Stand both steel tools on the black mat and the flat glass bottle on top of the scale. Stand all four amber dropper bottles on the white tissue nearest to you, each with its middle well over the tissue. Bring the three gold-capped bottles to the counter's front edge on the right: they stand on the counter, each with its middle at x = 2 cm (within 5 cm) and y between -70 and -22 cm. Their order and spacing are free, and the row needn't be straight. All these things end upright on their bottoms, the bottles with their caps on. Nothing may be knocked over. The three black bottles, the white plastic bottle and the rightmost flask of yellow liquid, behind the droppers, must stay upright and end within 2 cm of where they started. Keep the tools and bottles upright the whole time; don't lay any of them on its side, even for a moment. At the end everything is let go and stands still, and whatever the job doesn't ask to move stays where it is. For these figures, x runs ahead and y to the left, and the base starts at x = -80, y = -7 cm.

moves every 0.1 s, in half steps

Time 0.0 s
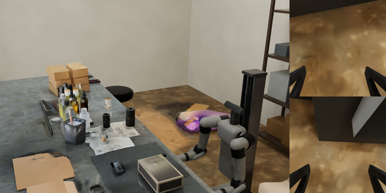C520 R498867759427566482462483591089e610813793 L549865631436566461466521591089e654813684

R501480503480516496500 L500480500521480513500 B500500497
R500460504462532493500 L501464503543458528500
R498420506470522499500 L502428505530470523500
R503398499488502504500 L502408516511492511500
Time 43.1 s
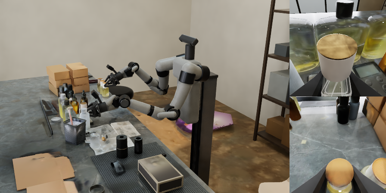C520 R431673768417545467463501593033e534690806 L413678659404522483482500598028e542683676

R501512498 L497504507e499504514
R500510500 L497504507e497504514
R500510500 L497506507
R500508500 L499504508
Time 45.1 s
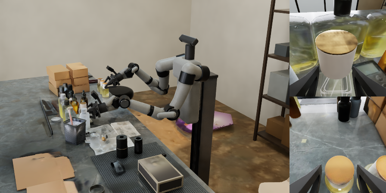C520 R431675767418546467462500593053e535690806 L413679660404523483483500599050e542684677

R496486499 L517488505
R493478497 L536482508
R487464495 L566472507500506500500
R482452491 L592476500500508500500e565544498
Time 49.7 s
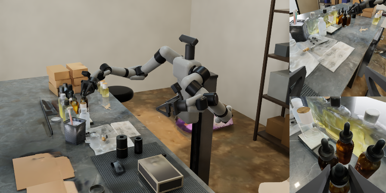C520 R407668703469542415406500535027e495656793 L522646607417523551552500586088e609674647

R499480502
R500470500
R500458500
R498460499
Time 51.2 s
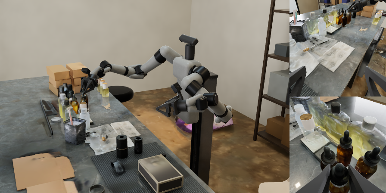C520 R408663703469543415406501535027e494655793 L522646607417523551552500586088e609674647

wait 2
R518492503
R538488507500498500490
R563488489501492498490
R576496472503490497490
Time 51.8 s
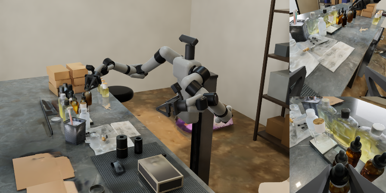C520 R416658702471542414405500531027e496655796 L522646607417523551552500586088e609674647

R589502434501484496490
R589502408501480498490
R588506389499478497490
R584494383498478499490
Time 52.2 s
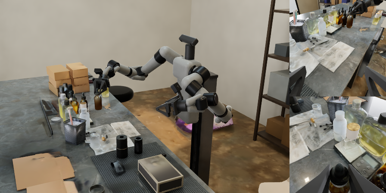C520 R434659685484543411402502518027e495658791 L522646607417523551552500585088e609674647

R581494384499482502490
R580498386499484502490
R583504389500484500490
R585506390500486500490
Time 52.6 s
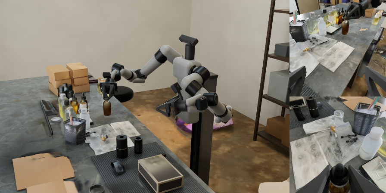C520 R450659663494543410400501507027e493659778 L522646607417523551552500585088e609674647

R587500391499488502490
R591500390500488500490
R593496393500488500490
R593494393499490502490
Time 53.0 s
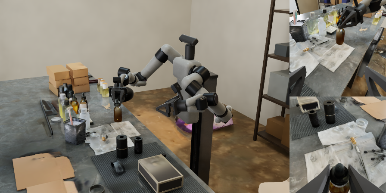C520 R467660642501543410400501499027e494660762 L522646607417523551552500585088e609674647

R593496397499490502490
R594500400500492500490
R572512423500494500490
R556522441
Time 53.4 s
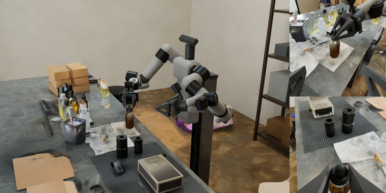C520 R483661625506543410400501493027e497660749 L522646607417523551552500586088e609674647

R527534470
R509540489
R501534496
R501526498
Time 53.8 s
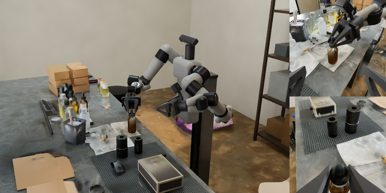C520 R485666622506543410400500493027e499662747 L522646607417523550552500586088e609674647

R500518500
R504512500
R503508499
R503508499
R503508499
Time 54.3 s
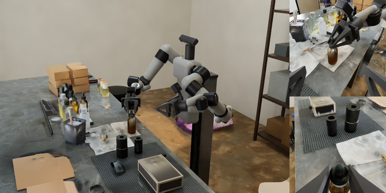C520 R485666622506543410400500493027e499662747 L522646607417523550552500586088e609674647

R502508501
R502508501
R500504500
hold
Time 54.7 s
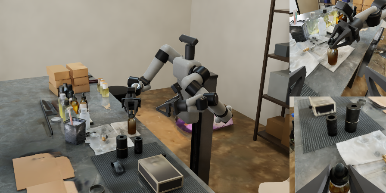C520 R485667622506543410400500493027e499662747 L522646607417523550552500586088e609674647

hold
R502502501500500500521
R502502501500500500521
R502502501500498500517
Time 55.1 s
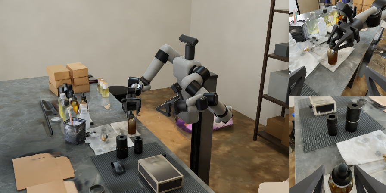C520 R486667622506542410400500493046e499663747 L522646607417523550552500586088e609674647

hold
hold
hold
hold
R497490518
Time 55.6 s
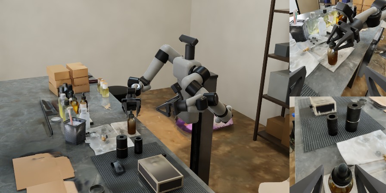C520 R486668623507542410400500493047e499663748 L522646607417523550552500586088e609674647

R494482536
R475478563501506498500
R452478578499510497500
R421488589498514499500
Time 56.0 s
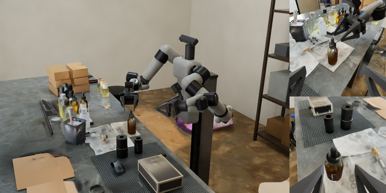C520 R480662634503541409400499496047e497664757 L522646607417523550552500586088e609674647

R404498593501518498500
R398498599501520498500
R405492597501518498500
R410492600501518498500
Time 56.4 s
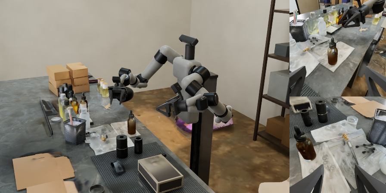C520 R459661653491541409400499510047e495665771 L522646607417523550552500586088e609674647

R408492601503522497500
R409494602503524497500
R412492600501524498500
R411492602501524498500
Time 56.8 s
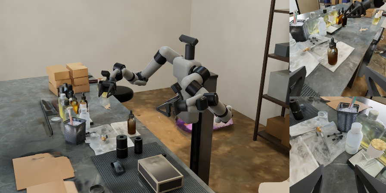C520 R440658673475541412404499527047e495664781 L522646607417523550552500586088e609674647

R413496603501524496500
R415496604501522496500
R415496604501520498500
R426500593501516498500
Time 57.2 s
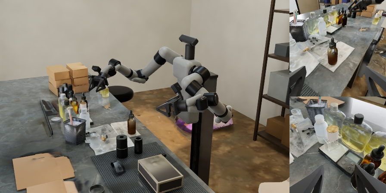C520 R423656694463542418409499541047e496662790 L522646607417523550552500586088e609674647

R440498579501510498500e504490527
R464498552
R472498538
R486500518
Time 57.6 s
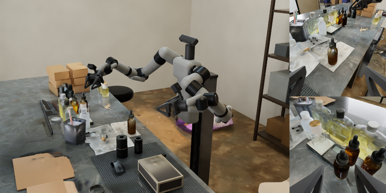C520 R416657703461543418410500543047e497660794 L522646607417523550552500586088e609674647

R493496508
R497494501
R499494502
R499494502
R497494501
R497496501
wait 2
R490514481
R481532462
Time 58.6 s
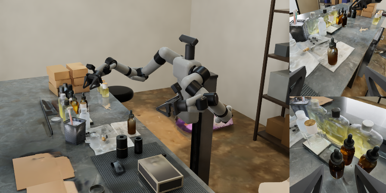C520 R413658704460543419411500545047e496660793 L522646607417523550552500586088e609674647

R478550442
R479548435
R483530452
R493516465
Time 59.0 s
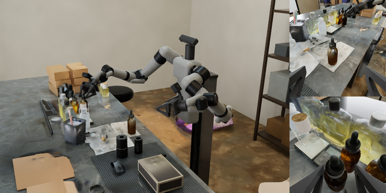C520 R408668695460543419411501545047e495662786 L522646607417523551552500585088e609674647

R497500480497500501468
R501498487500500500468
R503498493500498500480
R502498494500500500488
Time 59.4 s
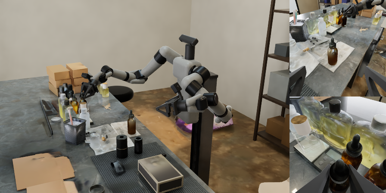C520 R408668693460543419410501545027e495662784 L522646607417523551552500585088e609674647

R502498494500500500488
R504498495500500500488
R504490495
R501482496
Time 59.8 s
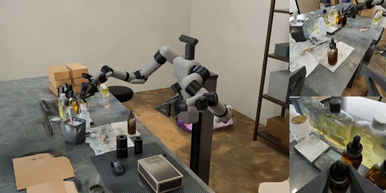C520 R408668693460543419411501545027e494661784 L522646607417523551552500585088e609674647

R501468496
R501456496
R502464494
R499474497
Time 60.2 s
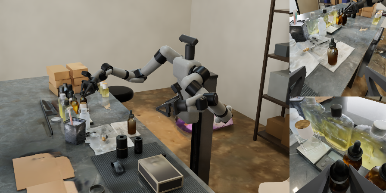C520 R409665693460544419410501545027e494660784 L522646607417523551552500585088e609674647

R498484499
R500486500
R500488500
R500486500
R498488499
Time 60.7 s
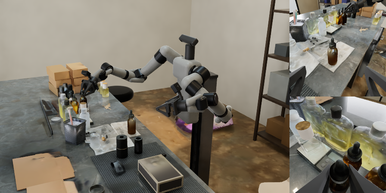C520 R409664693460544419410501545027e493660784 L522646607417523551552500585088e609674647

R500492500
R500494500
R501496498
hold
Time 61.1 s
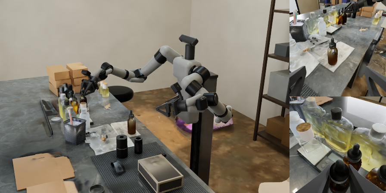C520 R409663693460543419410501545027e493659783 L522646607417523551552500585088e609674647

hold
R506480490500498500490
R515464480500496500490
R541452452499484502490
R565454429499476502490
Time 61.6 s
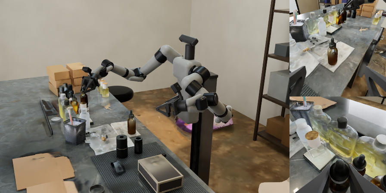C520 R412656688464543417408500540027e492657782 L522646607417523551552500585088e609674647

R594482406501466498490
R604502395501460498490
R607516394500460500490
R602516396499464502490
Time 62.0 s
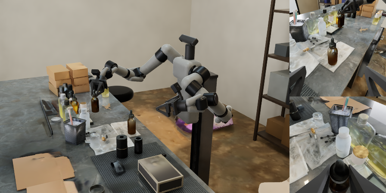C520 R433657668486543411401501516027e491655776 L522646607417523551552500585088e609674647

R597516399500468500490
R599514398500468500490
R601506398500468500490
R604502397499468502490
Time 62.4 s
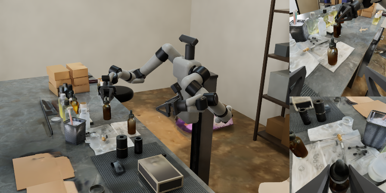C520 R452659648506543410400502494027e491655765 L522646607417523551552500585088e609674647

R603500399499470502490
R603504404499470502490
R583518423500474500490
R562528441500480500490
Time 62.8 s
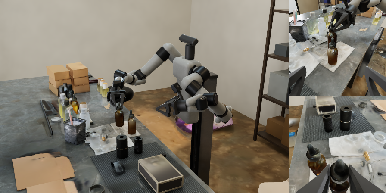C520 R470661631522542412403501476027e493653754 L522646607417523551552500585088e609674647

R531540471502490501490
R515540489
R505534498
R502532501
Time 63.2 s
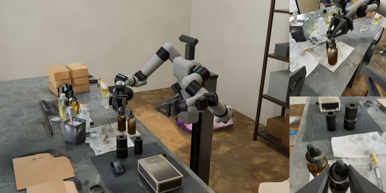C520 R472666628524542413404500474027e494654752 L522646607417523551552500586088e609674647

R504522500
R504512500
R502510501
R502508501
R502510501
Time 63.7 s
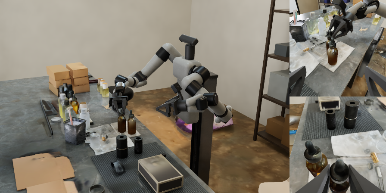C520 R472667628524543413404500474027e494655752 L522646607417523551552500586088e609674647

R504508501
R504506501
R502504501
R502504501
R502504501
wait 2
R502502501500500500521
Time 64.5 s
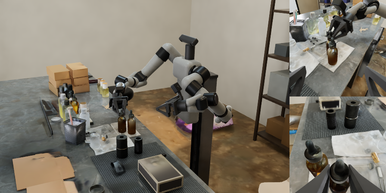C520 R473668628524542413404500473029e494655752 L522646607417523551552500586088e609674647

R502502501500500500521
R500502500500500500517
R494494500
R494492500
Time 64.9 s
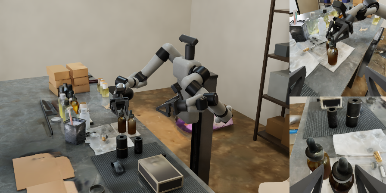C520 R473669628525543413404501473047e494656752 L522646607417523551552500586088e609674647

R497494501
R497494501
R491486518
R485476533500504500500
R461472560501516498500
R439476577501526498500
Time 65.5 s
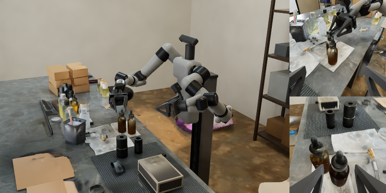C520 R469663635520542411402500478047e493656758 L522646607417523550552500586088e609674647

R411482587500540500500
R395500589503548497500
R391504588503548497500
R395500585503544497500
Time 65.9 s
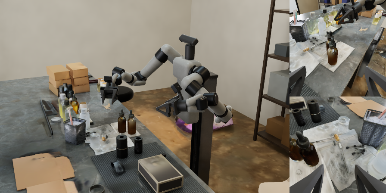C520 R449660652492542410400500509047e493660767 L522646607417523550552500586088e609674647

R398498586503542497500
R400498589503540499500
R402498594503542499500
R407498596501546498500
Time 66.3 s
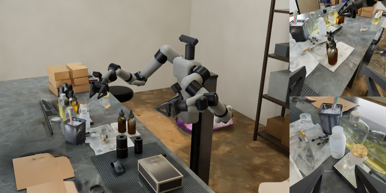C520 R427658670465543417408499539047e493662772 L522646607417523550552500586088e609674647

R411496598499546497500
R415496597499546497500
R425496590499540497500
R439496577498532499500
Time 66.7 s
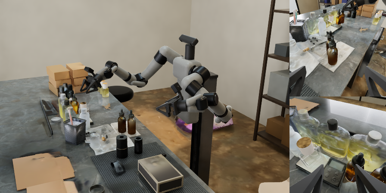C520 R410656689441542431424499564047e495665774 L522646607417523550552500586088e609674647

R459498553498518499500
R471502540501510498500
R487504523
R493502512e501502496
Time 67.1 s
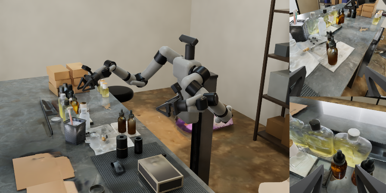C520 R405656696437542435428500570047e495665774 L522646607417523550552500586088e609674647

Re502504494
hold
R505502498
R505502498
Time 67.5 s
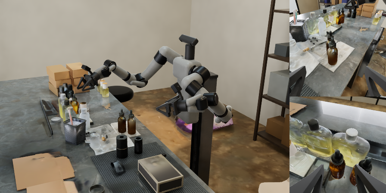C520 R405656696437543435428499570047e495665774 L522646607417523550552500586088e609674647

hold
hold
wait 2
R491510490
R482522480
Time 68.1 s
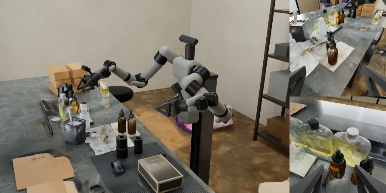C520 R404658696437543435428500570047e495665773 L522646607417523550552500586088e609674647

R469540466
R464542455
R467530459
R475520466
